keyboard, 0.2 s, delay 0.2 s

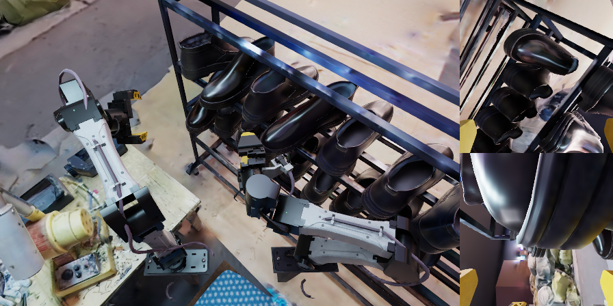R 41 607 398, -11 2 99, 2 100 -2, 94. L -272 604 505, 38 65 66, -8 -68 73, 94. Camera 934, -1 85 53, 100 1 0

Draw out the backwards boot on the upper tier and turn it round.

R> d30 f1 w8
